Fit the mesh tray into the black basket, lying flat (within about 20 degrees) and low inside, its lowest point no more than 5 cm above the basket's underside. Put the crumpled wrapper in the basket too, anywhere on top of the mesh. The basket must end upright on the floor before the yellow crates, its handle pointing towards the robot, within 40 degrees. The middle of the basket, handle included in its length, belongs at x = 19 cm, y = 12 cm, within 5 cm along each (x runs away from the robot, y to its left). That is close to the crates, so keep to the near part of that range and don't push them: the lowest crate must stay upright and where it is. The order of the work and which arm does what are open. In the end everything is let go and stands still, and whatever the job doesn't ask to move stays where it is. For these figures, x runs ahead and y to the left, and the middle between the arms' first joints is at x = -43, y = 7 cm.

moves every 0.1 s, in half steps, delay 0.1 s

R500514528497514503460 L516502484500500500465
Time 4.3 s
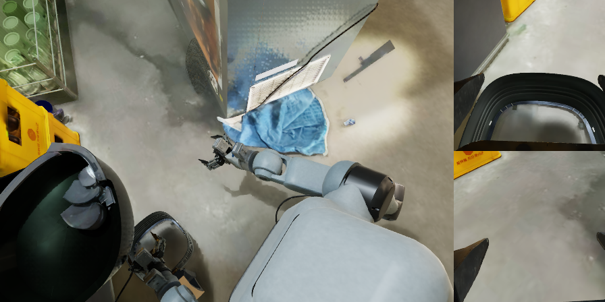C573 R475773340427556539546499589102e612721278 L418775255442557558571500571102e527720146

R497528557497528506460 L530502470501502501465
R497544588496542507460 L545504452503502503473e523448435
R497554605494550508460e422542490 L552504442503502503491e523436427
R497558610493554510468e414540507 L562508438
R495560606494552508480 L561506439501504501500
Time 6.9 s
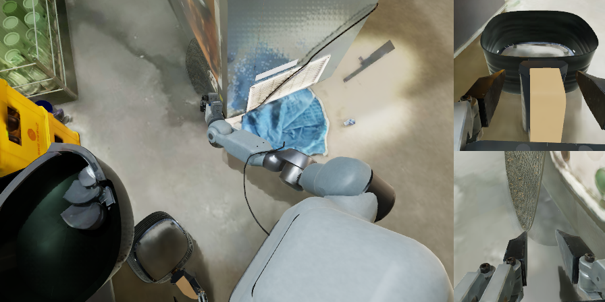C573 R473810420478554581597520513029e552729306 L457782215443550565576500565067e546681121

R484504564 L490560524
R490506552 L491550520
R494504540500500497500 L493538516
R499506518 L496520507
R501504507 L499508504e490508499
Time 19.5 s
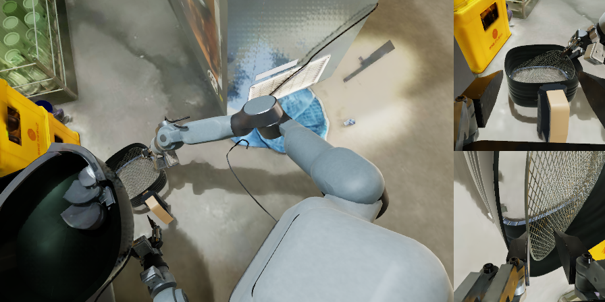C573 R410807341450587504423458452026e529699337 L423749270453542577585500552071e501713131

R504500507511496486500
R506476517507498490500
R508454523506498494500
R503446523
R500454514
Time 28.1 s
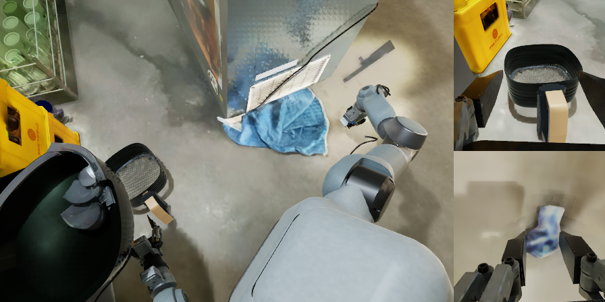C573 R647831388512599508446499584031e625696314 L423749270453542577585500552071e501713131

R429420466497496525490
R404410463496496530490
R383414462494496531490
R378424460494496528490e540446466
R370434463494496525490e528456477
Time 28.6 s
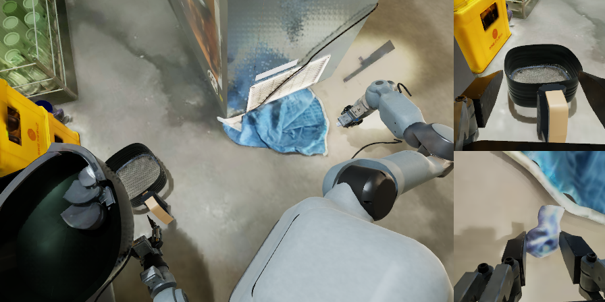C573 R624811378487599504447490584031e638685303 L424749270453542577585500552071e501713131

R371442464494496523490
R364448469494498523490
R364452466493498521490
R361456469491498520490
R360460470493498518490
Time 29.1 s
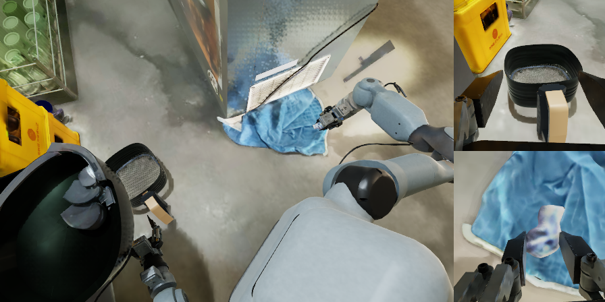C573 R592798370469595497448486584031e641681300 L424749270453542577585500552071e501713131

R357466470494498517490
R354468467493498518490
R353472469494498517490e484516524
R354474470494498514490e482518530
R353478469494498514490
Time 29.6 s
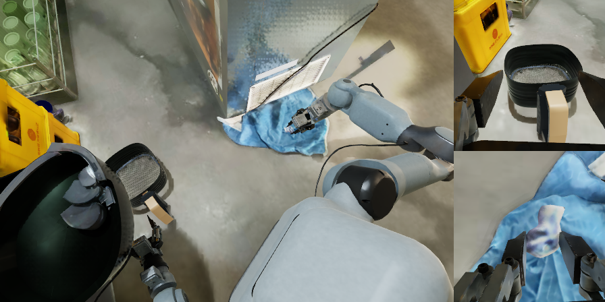C573 R557791363456590492451484585031e637686303 L424749270453542577585500552071e501713131

R354478470494498514490
R354482470494498514490
R352482473496496513490
R352484473497496511490
R352484473497498511490
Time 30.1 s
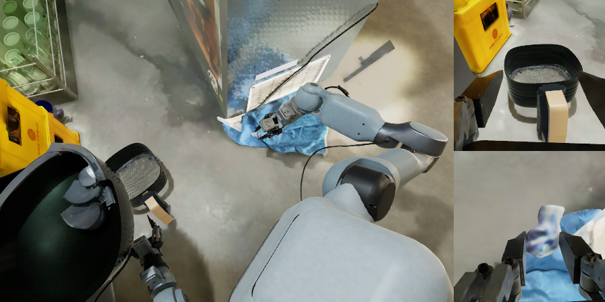C573 R522787356448584487451483585031e627696311 L424749270453542577585500552071e501713131

R353488471497498511490
R353492471499496510490e425552535
R353494474500496508490e418552534
R356496474500498508490
R354498473500498508490
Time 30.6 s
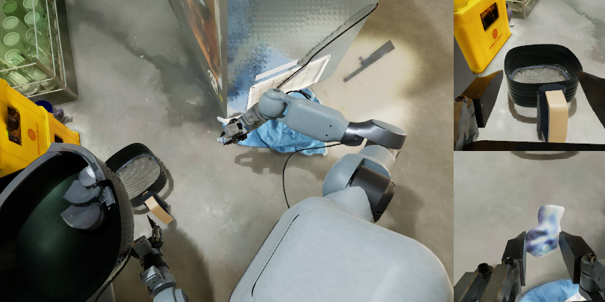C573 R486785349441580485451480585031e608709318 L424749270453542577585500552071e501713131

R354500473501496507490
R356502474504496507490
R356504474504498507490
R357508473504496504490
R359510474506496503490
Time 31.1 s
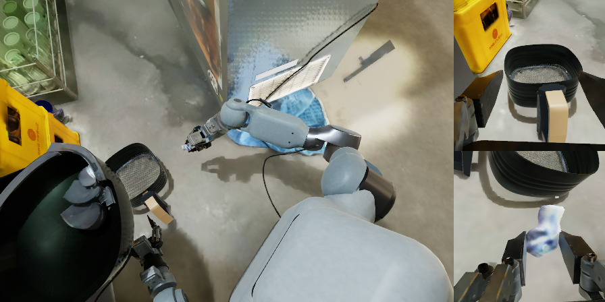C573 R451786342438577486449474582031e581720320 L424749270453542577585500552071e501713131

R359512474508496503490
R361514471508496503490
R363518470510496501490
R363520473513496499490
R374522473513494499490e377476498
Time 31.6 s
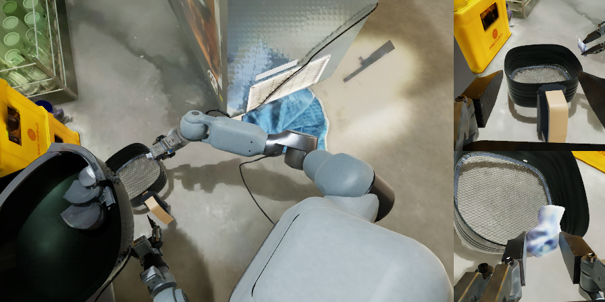C573 R415789335436577490447466578031e552723318 L424749270453542577585500552071e501713131

R386522476513494499490e385468498
R418524486513496496490
R438518486511496497490
R470510499
R493506501
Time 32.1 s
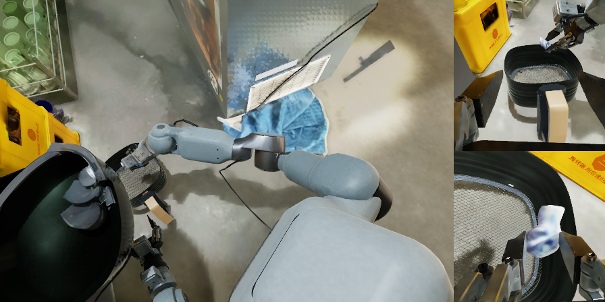C573 R395792330437578495444459572031e531718316 L424749270453542577585500552071e501713131

R501504504
hold
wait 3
R501526496
R503552489503498497490
R507586476506496494490
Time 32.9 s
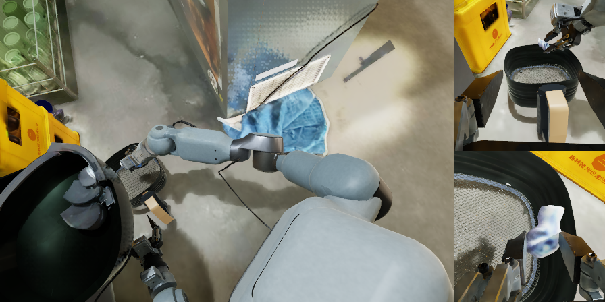C573 R395795330437577496444458572031e529718315 L424749270453542577585500552071e501713131

R507600470508496494490
R509586477506498494490e470492487
R510568484503498494490e472488494
R506544497504498496490
R504532493503498497490
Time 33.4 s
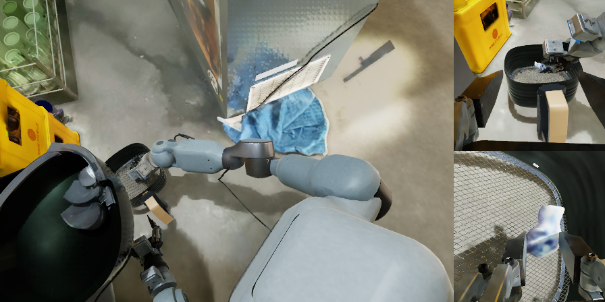C573 R396815325440580498440457568031e523717311 L424749270453542577585500552071e501713131

R503516494
R501506499
hold
hold
hold
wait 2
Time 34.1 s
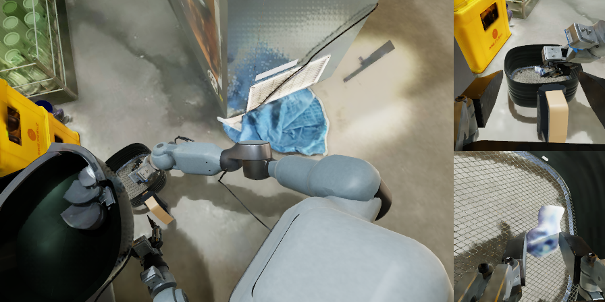C573 R397817325440580498440457567031e522716310 L424749270453542577585500552071e501713131

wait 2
R499490501500500500517
R499480504499502501517
R500440514494504503515
R501410521492504503505
R504384527490508507500e558498558
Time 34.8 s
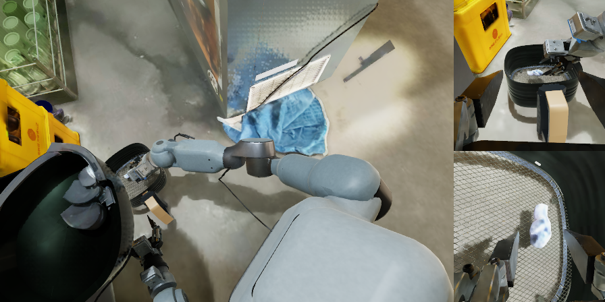C573 R397808328440580497441459570047e528718314 L424749270453542577585500552071e501713131

R513380518487512510500e566498555
R551400509487518510500
R576412497483526511500
R586428493483528511500
R581430493484526513500
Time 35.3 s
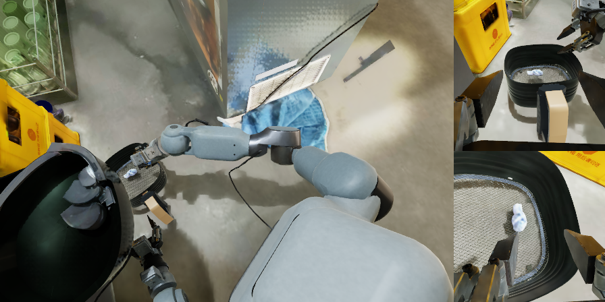C573 R411785332434575500460465584047e548720321 L424749270453542577585500552071e501713131

R562446492487520510500
R550460496492514506500
R524476499496508504500
R510490501
hold
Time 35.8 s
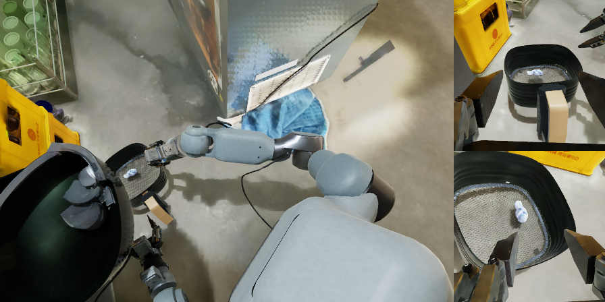C573 R420777331430572503471468590047e563724318 L424749270453542577585500552071e501713131

hold
hold
hold
hold
hold
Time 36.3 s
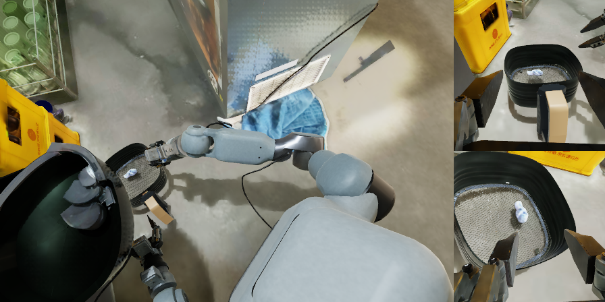C573 R420777331430572503471468590047e563724318 L424749270453542577585500552071e501713131

hold
hold
hold
hold
hold
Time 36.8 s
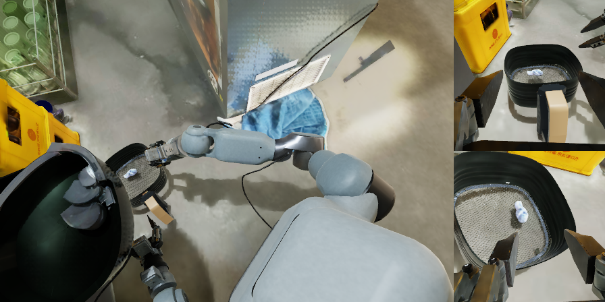C573 R420777331430572503471468590047e563724318 L424749270453542577585500552071e501713131

hold
hold
hold
hold
hold
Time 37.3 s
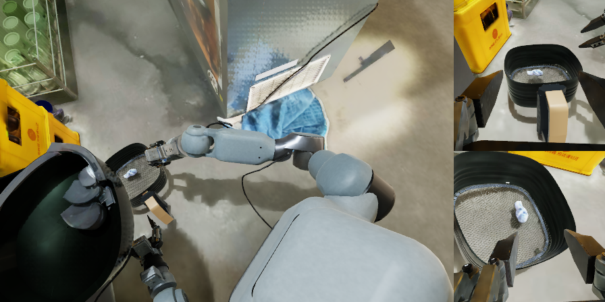C573 R420777331430572503471468590047e563724318 L424749270453542577585500552071e501713131

done
